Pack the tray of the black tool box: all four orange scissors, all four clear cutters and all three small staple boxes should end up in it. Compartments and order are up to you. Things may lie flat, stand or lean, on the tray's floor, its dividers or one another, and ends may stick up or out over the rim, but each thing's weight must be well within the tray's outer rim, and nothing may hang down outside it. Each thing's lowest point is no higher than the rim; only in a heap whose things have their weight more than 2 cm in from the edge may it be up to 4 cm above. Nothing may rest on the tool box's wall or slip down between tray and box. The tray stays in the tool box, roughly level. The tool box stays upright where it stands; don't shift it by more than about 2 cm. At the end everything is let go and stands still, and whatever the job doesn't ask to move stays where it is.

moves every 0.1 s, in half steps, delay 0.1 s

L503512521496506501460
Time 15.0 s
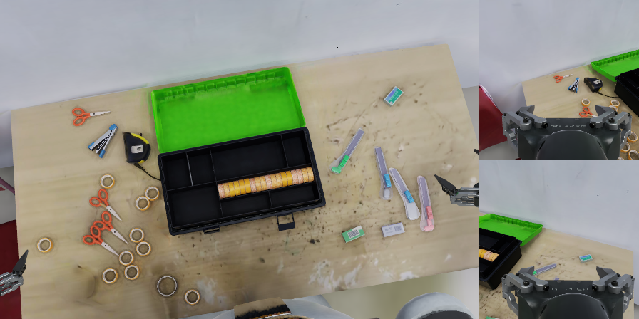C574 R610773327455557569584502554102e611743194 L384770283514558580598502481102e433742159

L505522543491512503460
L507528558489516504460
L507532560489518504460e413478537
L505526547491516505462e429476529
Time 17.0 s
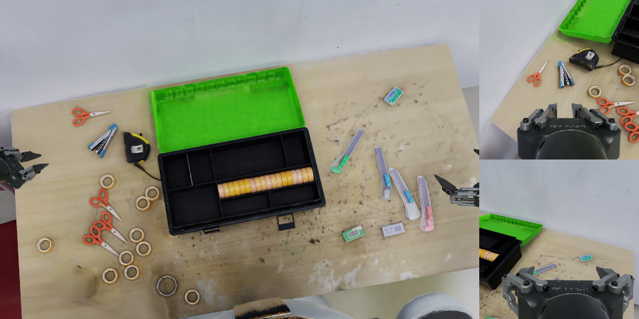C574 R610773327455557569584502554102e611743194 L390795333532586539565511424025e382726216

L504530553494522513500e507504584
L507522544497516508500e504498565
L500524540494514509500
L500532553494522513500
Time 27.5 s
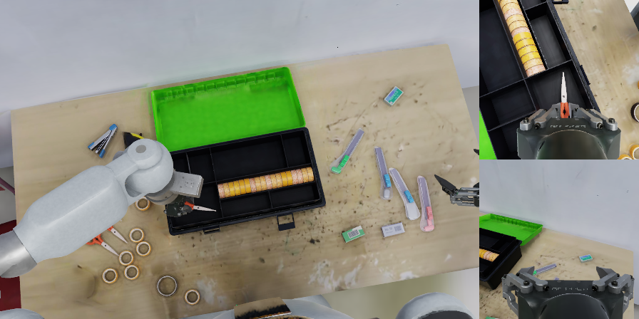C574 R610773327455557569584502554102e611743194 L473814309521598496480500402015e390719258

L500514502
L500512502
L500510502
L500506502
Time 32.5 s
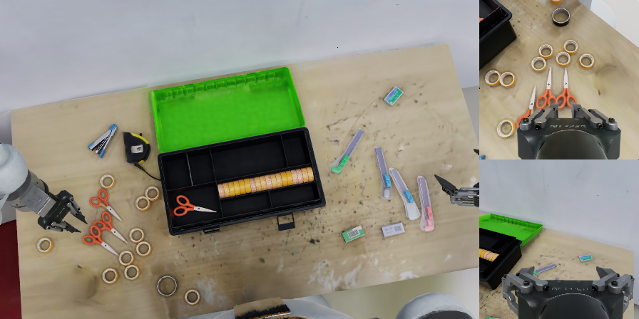C574 R610773327455557569584502554102e611743194 L408819297530593479442500418022e375704235

L494510497
L494512497
L494512497e501494508
L496508497e501492508
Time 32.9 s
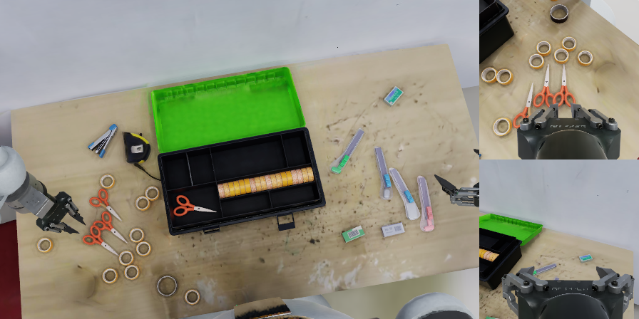C574 R610773327455557569584502554102e611743194 L407821296530593478442500418022e375704236

hold
hold
hold
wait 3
L520516487500504500510
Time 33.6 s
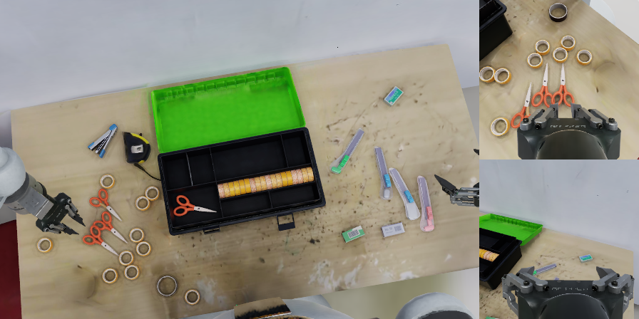C574 R610773327455557569584502554102e611743194 L407822296530593478442500418022e375703236

L536526475500506500510
L539524472498506500508
L525524482
L518526489
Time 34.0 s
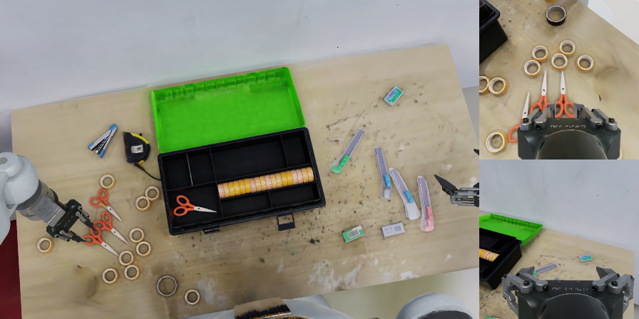C574 R610773327455557569584502554102e611743194 L412826293529593478440500420031e376704236

L514528486
L512522488
L508516491500502500500
L503514494
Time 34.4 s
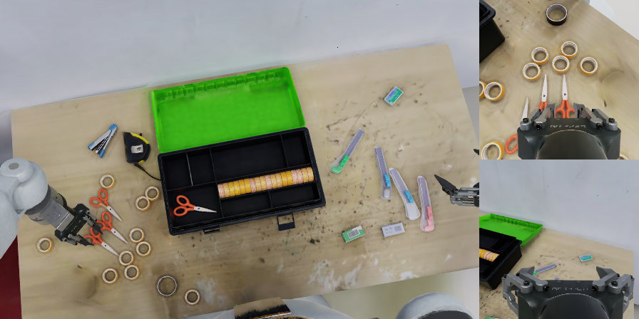C574 R610773327455557569584502554102e611743194 L415830291529593478440500420031e376706237

L503514496
L501514494
L501514494
L501514496
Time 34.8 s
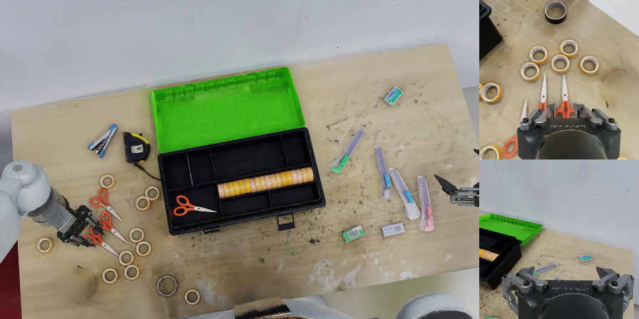C574 R610773327455557569584502554102e611743194 L415833291529593478439500421031e377707238

L501514496
L499508496
L499504496
hold
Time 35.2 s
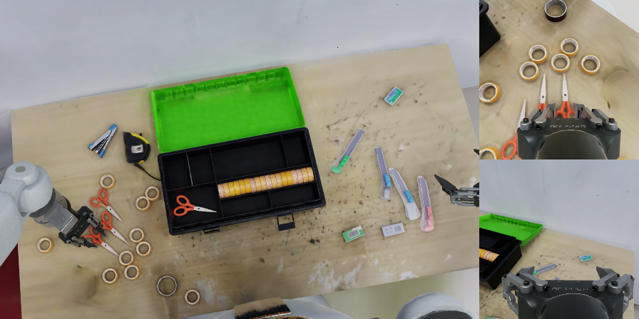C574 R610773327455557569584502554102e611743194 L416835291529593478439500421031e377708238

hold
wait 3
L500500500500500500469
L500500500500500500469
L500500500500500500480
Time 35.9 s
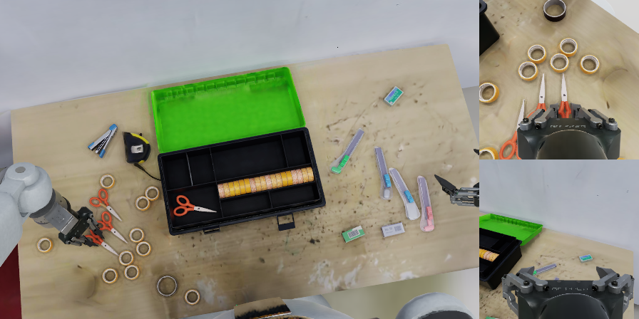C574 R610773327455557569584502554102e611743194 L415835290529593477439500421021e377708238

L500500500500500500484
L500500500500500500484
L500500500500500500484
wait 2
L500488500
L500478500
L502454502
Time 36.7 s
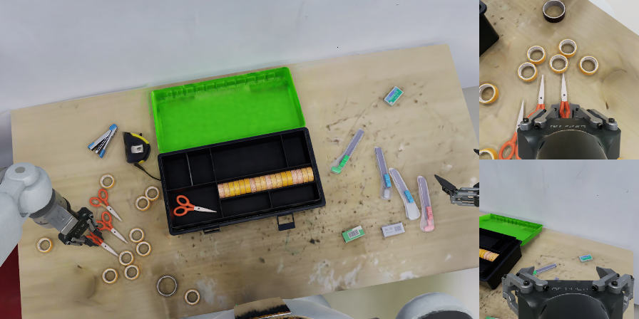C574 R610773327455557569584502554102e611743194 L415834290529593477439500421017e377708238

L501436504
L503426505
L504422503
L506452503
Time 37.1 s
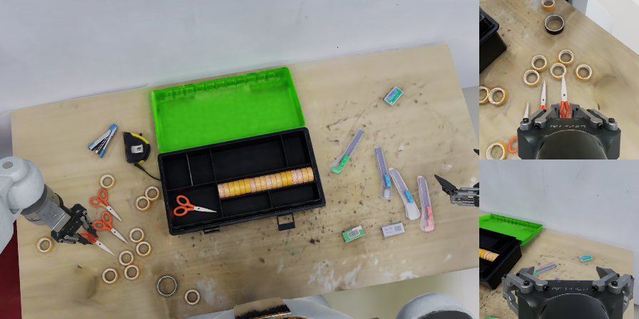C574 R610773327455557569584502554102e611743194 L415821290529593477439499421017e375703234

L503484505
hold
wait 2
L521486505500494500490
L543472513500490500490
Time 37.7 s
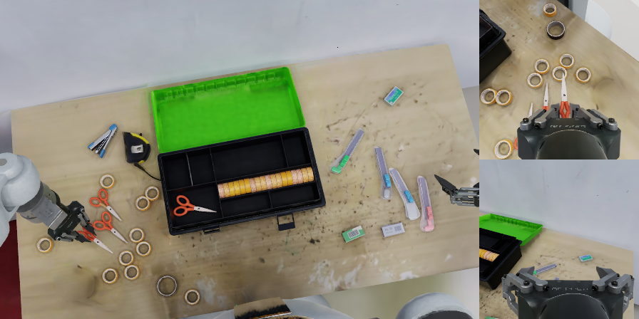C574 R610773327455557569584502554102e611743194 L416817290529593478440500420017e374700232

L565454525500486498490
L578444531500482498490
L590440533502478500490
L594438533502476500490
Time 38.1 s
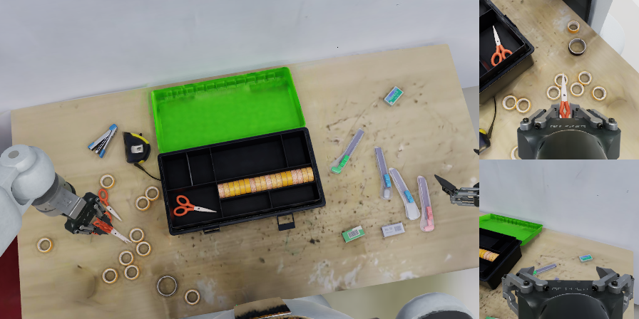C574 R610773327455557569584502554102e611743194 L429808295532593481452499412017e374700234

L587454528502480498490
L575474526502484498490
L570482521500484498490
L546486515500490498490
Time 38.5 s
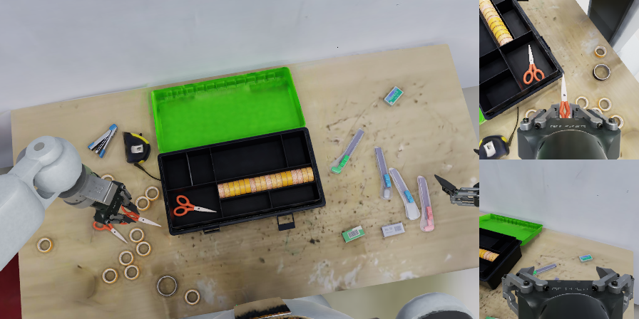C574 R610773327455557569584502554102e611743194 L445801300535593487466499406017e375701238

L544494517502492500490
L557498523502486500490
L575496524502484498490
L546498513500490500490
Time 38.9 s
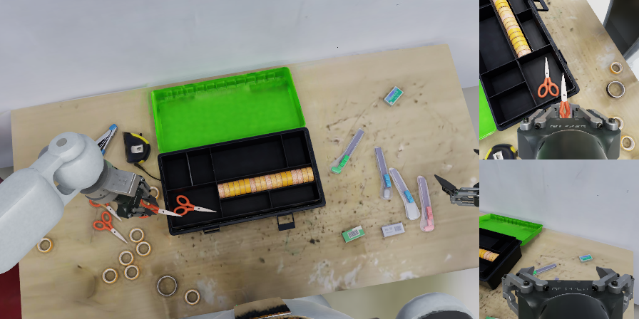C574 R610773327455557569584502554102e611743194 L456800305536593491476500403017e377704243

L546502513500492500490
L557506521500486500490
L571508524500486498490e527540533
L543504513500492498490e518530517
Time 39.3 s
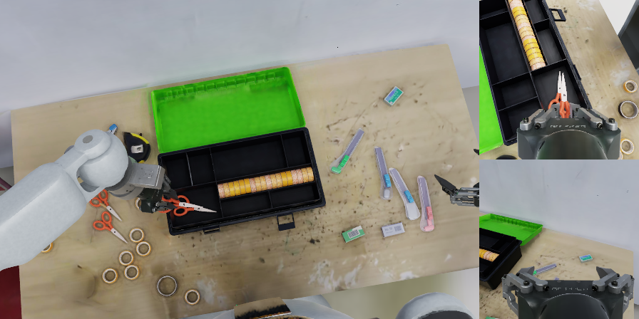C574 R610773327455557569584502554102e611743194 L468801308536593494484500401017e381708249

L519524507
L507542507
L508546501500496502490
L506536503
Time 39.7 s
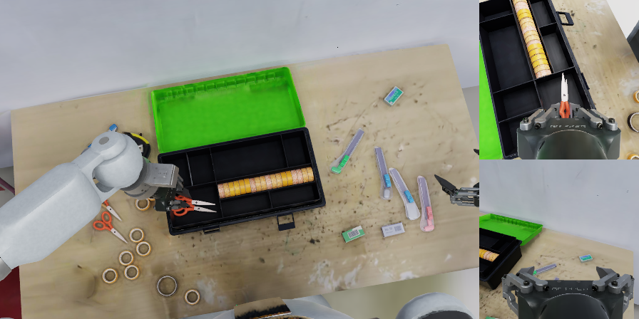C574 R610773327455557569584502554102e611743194 L472805310537593495486500401017e383713252

L506524503
L502520502
L500518502
L498518502
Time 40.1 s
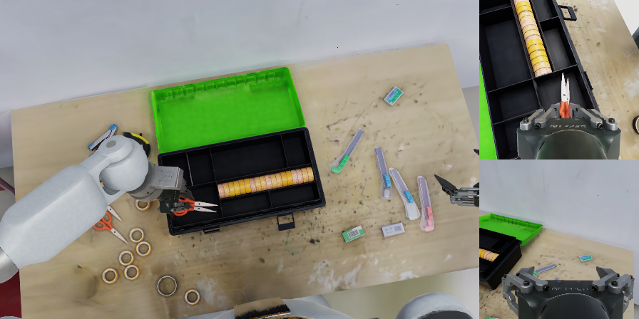C574 R610773327455557569584502554102e611743194 L474811310537593496488500401017e385715253

L498516502
L498514502
L500512502
L500512502
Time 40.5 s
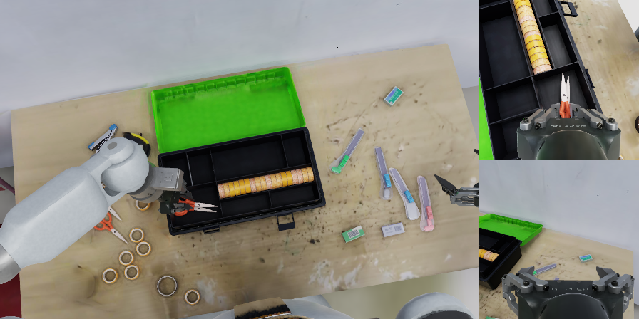C574 R610773327455557569584502554102e611743194 L473814310537593496488500401017e385716253

L500512502
L500508500
hold
hold
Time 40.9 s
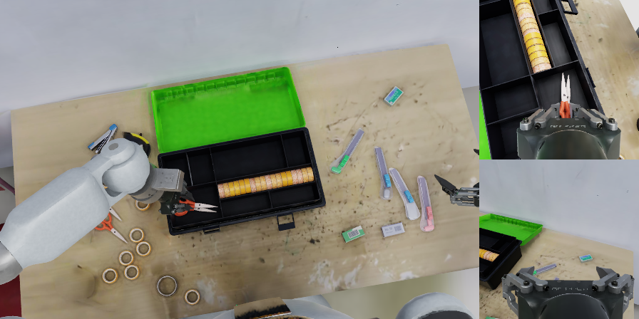C574 R610773327455557569584502554102e611743194 L473815310537593496488500401017e386717253

hold
L500500502500500500514
L500500502500500500508
L500500502500500500506
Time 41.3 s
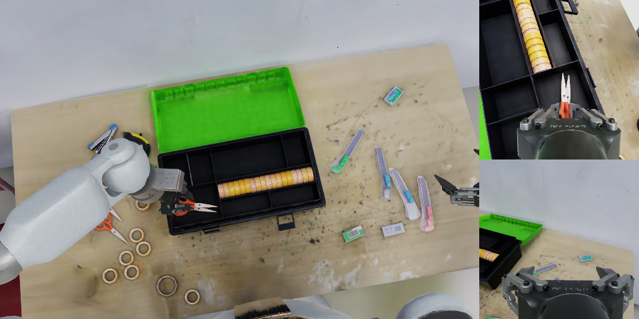C574 R610773327455557569584502554102e611743194 L473815310537593496488500401021e386717253

hold
hold
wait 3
L500476500
L500452500
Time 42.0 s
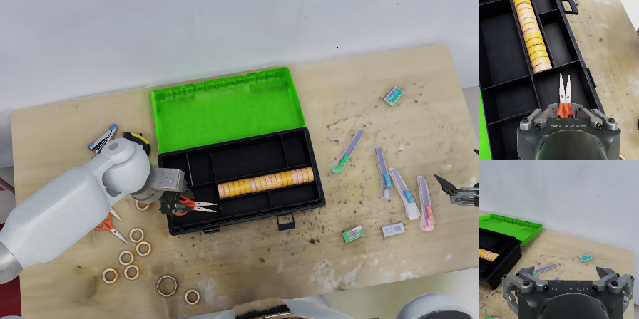C574 R610773327455557569584502554102e611743194 L473815310537593495488500401025e385716253

L489426502500504498500
L478416499500510498500
L453444501502514500500
L438476496502516500500
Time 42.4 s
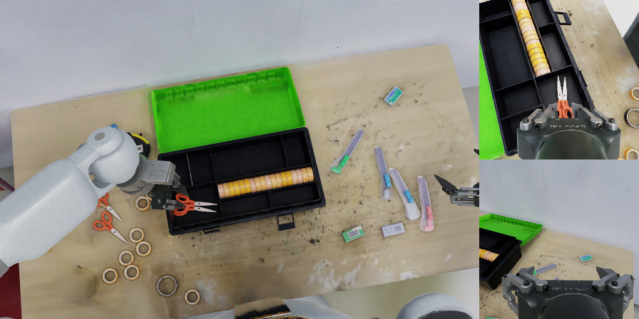C574 R610773327455557569584502554102e611743194 L470801310537593493483500401025e382711251

L430494493500514500500
L428500495500516500500
L426504496500518502500
L426504496500516502500
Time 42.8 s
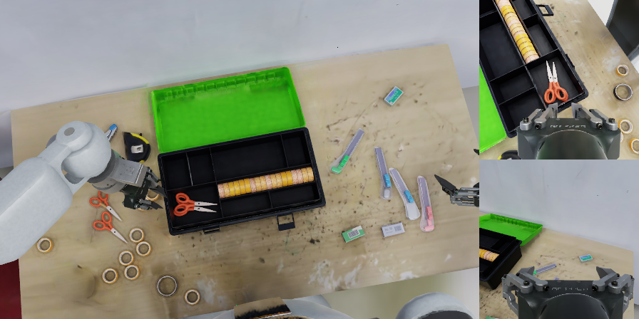C574 R610773327455557569584502554102e611743194 L456799308536592488469500405025e379706247

L428512497500516500500
L428522497500518502500
L430524495500518502500
L432526495500518500500
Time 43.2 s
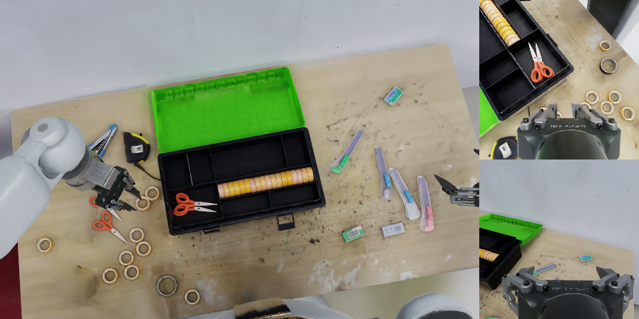C574 R610773327455557569584502554102e611743194 L442802307534593484456500410025e378704244

L428532495500516502500
L432534493500516502500
L435536492498516502500
L436536492498514502500
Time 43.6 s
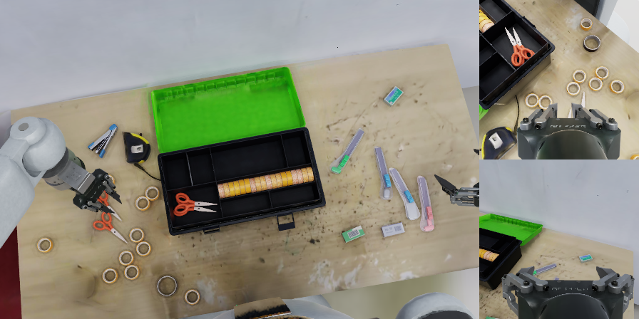C574 R610773327455557569584502554102e611743194 L429808306531593479443501418025e377704243

L444534493500512500500
L462522496500508500500
L474524496
L482526497500502500500e502494512
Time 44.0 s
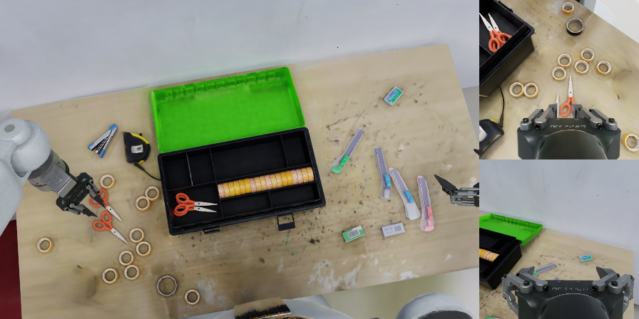C574 R610773327455557569584502554102e611743194 L420813305529593477437500422025e378705244

L485528496e502492512
L486518500500502500500
L488514500
L490514500
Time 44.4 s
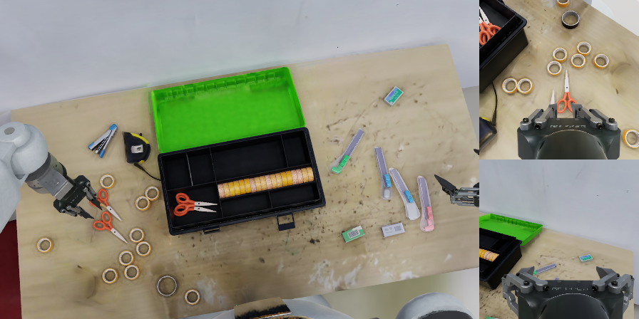C574 R610773327455557569584502554102e611743194 L416818305529593476435501424025e378705245

L492514497
L494512497
L494512497500502500500
L494512499e502496511
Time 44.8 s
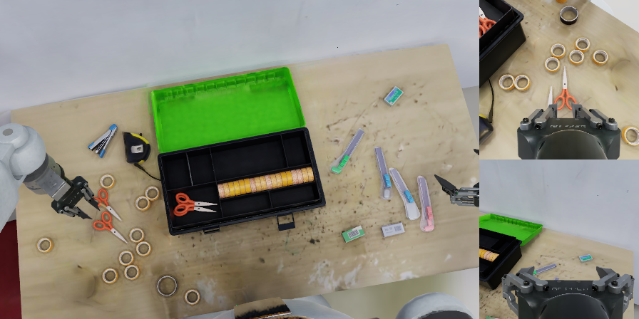C574 R610773327455557569584502554102e611743194 L415820305529593476435501424025e378705246

L496508497e502492511
hold
hold
hold
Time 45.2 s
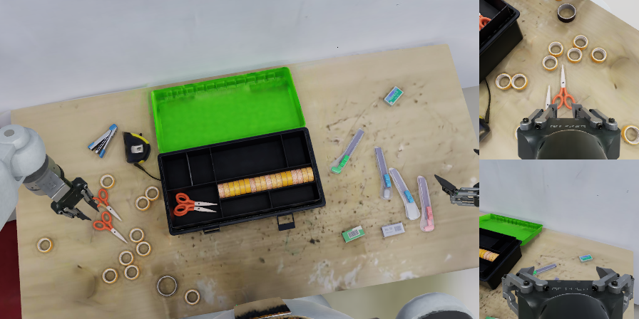C574 R610773327455557569584502554102e611743194 L414822305528593476435500424025e379704247

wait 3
L516516486500500500507
L530528474500500500507
L529526470498502500505
L517524480
